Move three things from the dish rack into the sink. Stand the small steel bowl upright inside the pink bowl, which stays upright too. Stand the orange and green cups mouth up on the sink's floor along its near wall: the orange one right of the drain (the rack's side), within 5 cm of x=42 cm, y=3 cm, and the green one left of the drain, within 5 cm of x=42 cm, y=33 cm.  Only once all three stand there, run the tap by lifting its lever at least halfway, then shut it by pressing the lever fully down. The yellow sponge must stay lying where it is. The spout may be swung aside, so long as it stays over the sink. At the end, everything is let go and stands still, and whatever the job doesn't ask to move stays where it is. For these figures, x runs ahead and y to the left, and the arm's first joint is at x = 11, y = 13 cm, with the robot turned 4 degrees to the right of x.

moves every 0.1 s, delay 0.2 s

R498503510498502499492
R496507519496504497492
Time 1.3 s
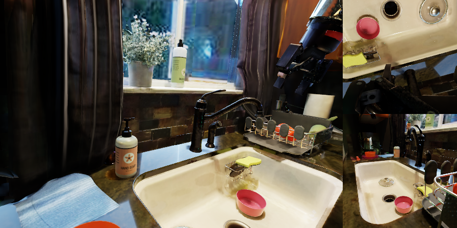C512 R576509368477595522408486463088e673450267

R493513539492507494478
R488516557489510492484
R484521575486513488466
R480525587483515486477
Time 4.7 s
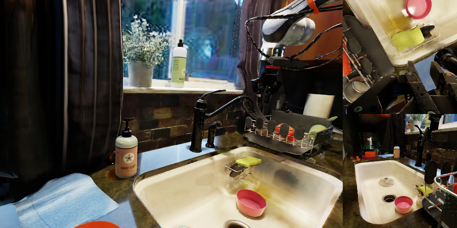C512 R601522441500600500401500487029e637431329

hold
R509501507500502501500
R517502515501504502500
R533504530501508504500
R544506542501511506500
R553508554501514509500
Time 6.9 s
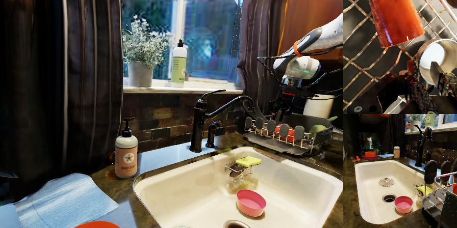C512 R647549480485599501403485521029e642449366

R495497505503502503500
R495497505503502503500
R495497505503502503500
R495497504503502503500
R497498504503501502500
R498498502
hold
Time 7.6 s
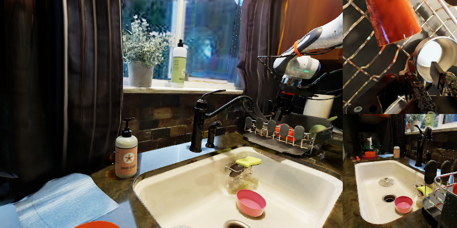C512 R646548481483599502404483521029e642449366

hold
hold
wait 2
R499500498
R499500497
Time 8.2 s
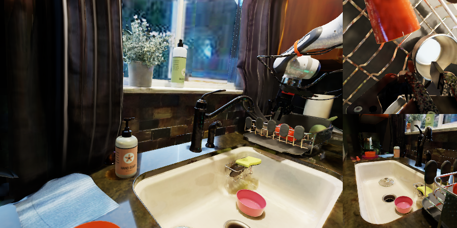C512 R646548482483598503404482521029e642449366

R500500497
R500500496
R499510498
R498520500
R497529501
R496536502
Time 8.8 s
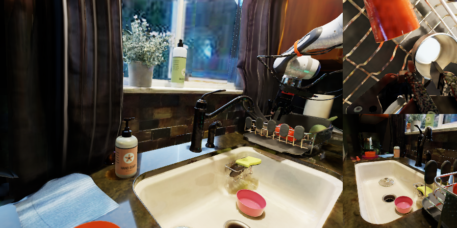C512 R646549482482598504404482521029e642450366

R496536502
R496534502
R497523502
R498513502
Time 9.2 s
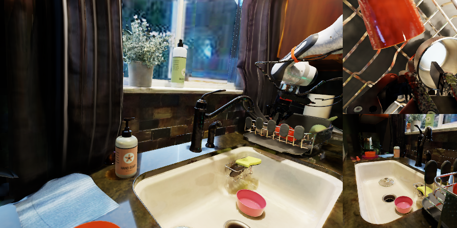C512 R645557482482598504404482522029e642451368

R499505501
R499502501
hold
hold
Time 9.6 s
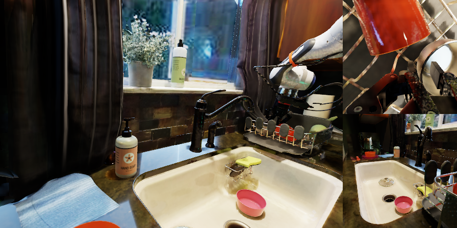C512 R644561483482598504404482522029e641453370

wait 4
R500501500500500500470
R500501500500500500470
R500501500500500500473
R500501500500500500483
R500501500500500500493
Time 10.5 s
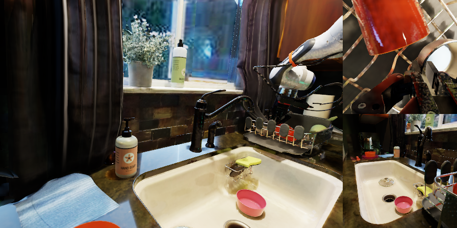C512 R644561483482598504404482521012e641453370

R500501500500501500495
R500501500500501500495
R501501500500500500495
hold
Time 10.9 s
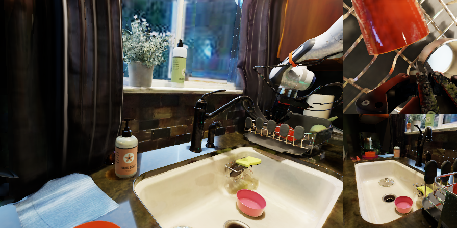C512 R644561483482598504404482521005e641453369

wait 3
R501491499
R502480499
R502463497
R502446494
R502432484
R503425476
R503435474497501498495
R504447474497501498495
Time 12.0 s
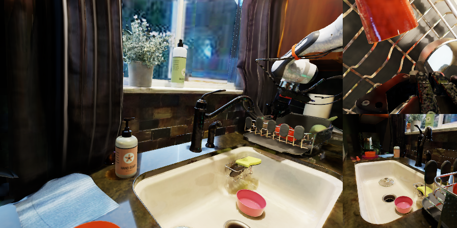C512 R643550483481598506404480520005e642450366

R504468478496502497495
R504485482496502497495
R504495485496503497495
R504498487496503497495
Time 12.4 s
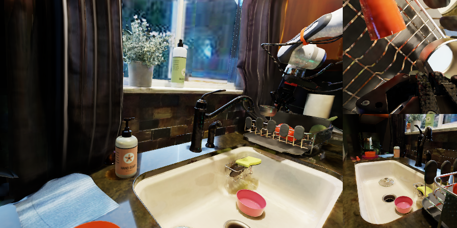C512 R643535480479598507404478519005e642444360

R504496488496503497495
R504494489497502496495
R504493490497502496495
R504493490497502496495
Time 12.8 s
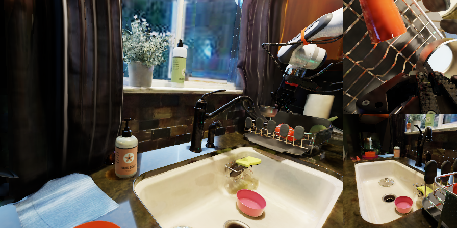C512 R643536479479598506404478519005e642444359

R504493490497503497495
R504493490497503497495
R504493490497503497495
R504493490497502497495
R504493490497502497495
R503493491498502497495
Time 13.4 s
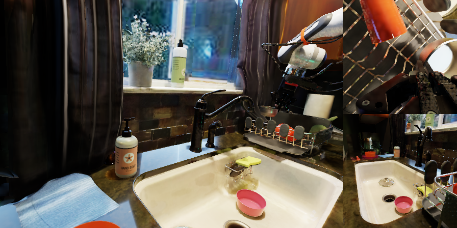C512 R644536479480598506404479520005e642444359

R502493491498502498495
R502494492498502498495
R502494492498501498495
R502494492498501498495
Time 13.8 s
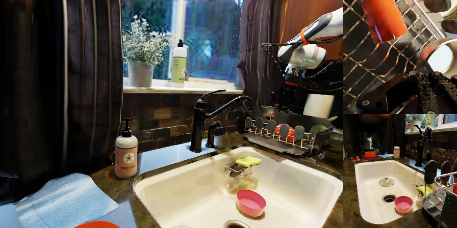C512 R644536478480598506404480520005e642444359

R502494492498501498495
R502494492498501498495
R502494492498501498495
R502495492
R501496494
R500498496
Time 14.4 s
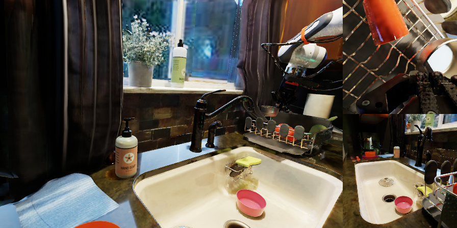C512 R644535478481598505404481521005e642444358

R500500498
hold
R501502499
hold
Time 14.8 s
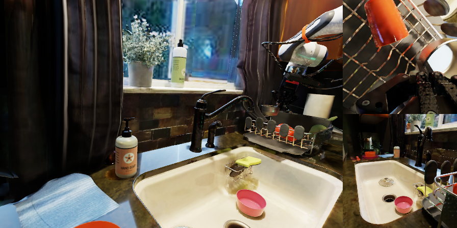C512 R644534477482598504404481521005e642443357

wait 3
R497499489499498499495
R494496479499496499495
R488492459499492500495
R483487442500488500495
R479484425500483501495
R476483413501480501495
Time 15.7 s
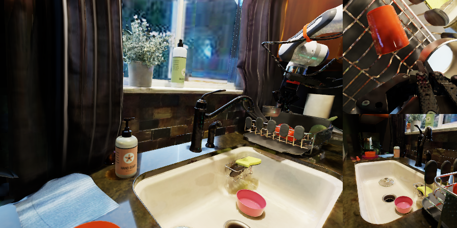C512 R643534471483599502403483519005e642440353

R471491407501480501495
R468499405502481501495
R463515411502484501495
R461528419503486501495
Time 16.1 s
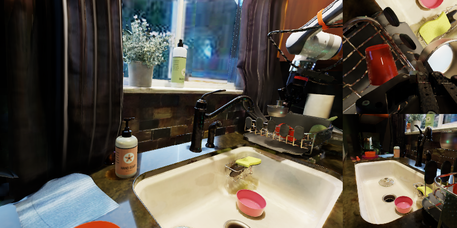C512 R636530448483598497401483503005e642433335

R459543431504490501495
R459553440505492500495
R459561451505495500495
R459565458504498501495
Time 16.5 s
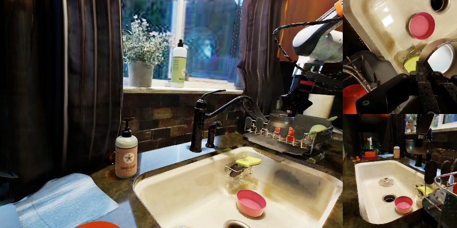C512 R623539423483598493402483491005e643429318

R460570468504501502495
R462573476503502502495
R468580490503502502495
R472586501502502502495
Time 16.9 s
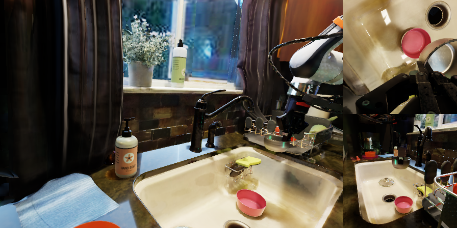C512 R612559408484599494402484486005e642429315

R480591514
R486596524
R490592530
R491587534
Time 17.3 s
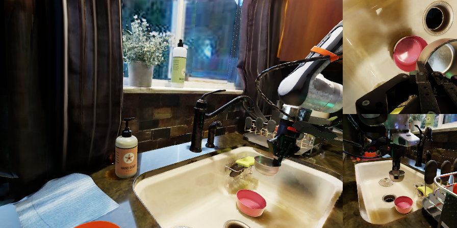C512 R604581403483598496402482488005e635432330

R492571532
R493557529
R495537524
R496521520
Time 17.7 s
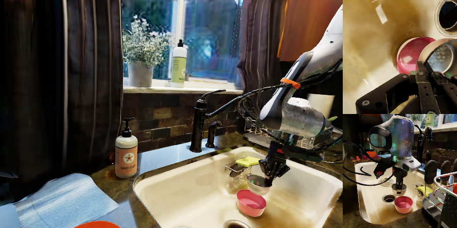C512 R602603407484599495402483488005e626442353

R496510517502501502495
R497504515503501502495
R497503513503501502495
R498503511
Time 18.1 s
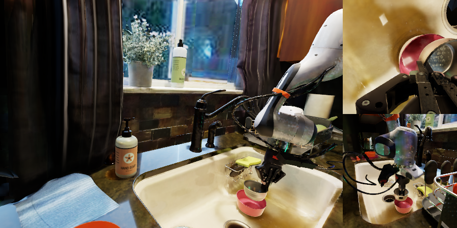C512 R602610409484599494402483488005e625447360

R499504510
R499504510
R500504510
R500504510
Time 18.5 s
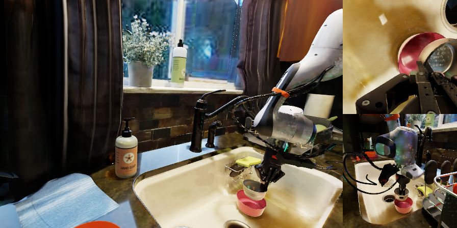C512 R601610410484598495402483488005e625447360

R500504510
R499504510
R499504510
R499504509
R500504508
R499504507
R499505507
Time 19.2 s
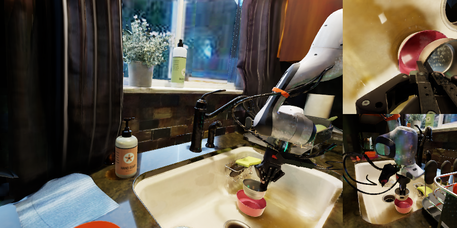C512 R601610411483598495402483488005e625447360

R499505507
R499505507
R500504507
R500504507
R500504506
R500504505
R499503505
R499503504
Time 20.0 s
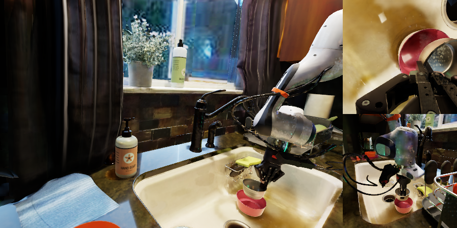C512 R601610411483598496402482488005e625448361

R499502503
R500502503
R500501503
R500501503
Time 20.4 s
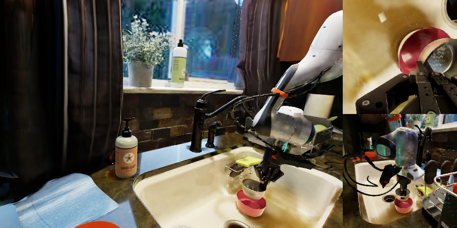C512 R601610412482598496402482488005e625448361

R500501503
R500501502
R500501502
R500502502
R500501502
R500501502
R500501502
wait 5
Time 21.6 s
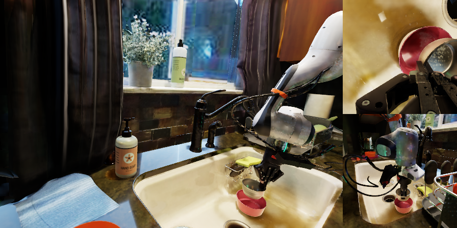C512 R601610412482598497402482488005e625448362

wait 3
R499508501
R499516503
R499525504
R499531504
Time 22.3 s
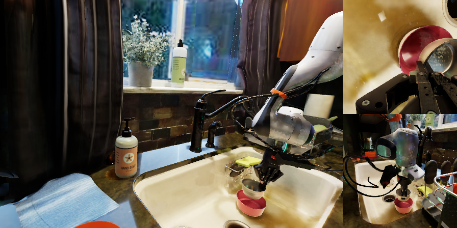C512 R601611413482598497402482488005e625449363

R499533504
R499533503
R499530503
R499527503
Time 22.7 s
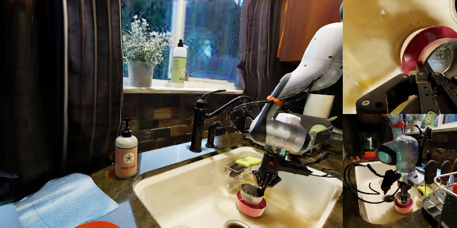C512 R601619413482598497402482488005e625455369

R499522503
R499518502
R499511502
R499506502
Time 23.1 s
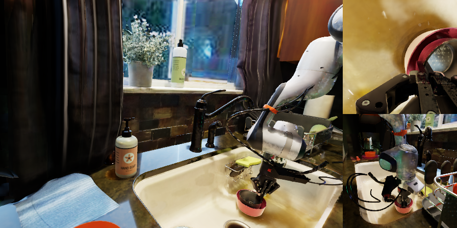C512 R601626413482598497402482488005e626461375

R499502502
hold
hold
hold
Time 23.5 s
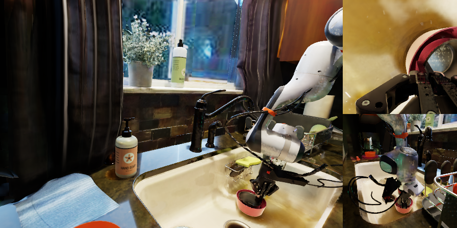C512 R601628414482598497402482488005e626463376

R500501499500499500514
R500501499500499500507
R500501499500500500507
hold
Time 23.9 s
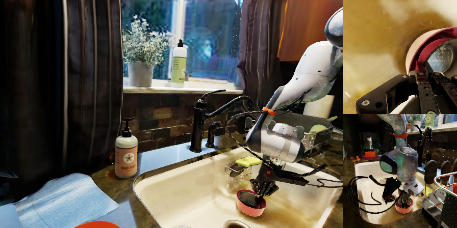C512 R600628414482598497402482488010e626463376

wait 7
R499490499
R497480499
R495465497
R494452495
R498432487
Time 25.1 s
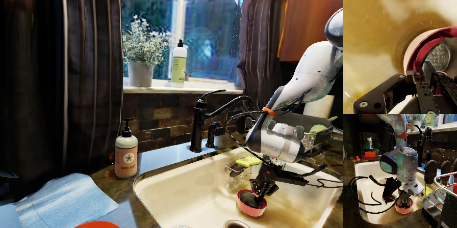C512 R600628414482598497402482488012e626462375

R501416480
R507403473497500499500
R512395468497500499500
R520392468497496498507
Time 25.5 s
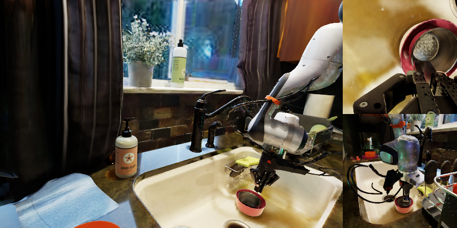C512 R600614416482598499403482487012e625452365

R525393469497493498507
R534397477497487497517
R540403484498482496511
R548410494498475495525
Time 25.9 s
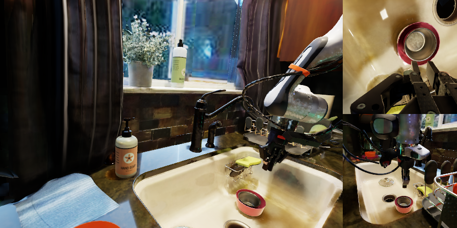C512 R604586413483599497404483479020e632436341

R553416501497470494515
R557422511496465494531
R560426518496463494522
R564432523495460494530
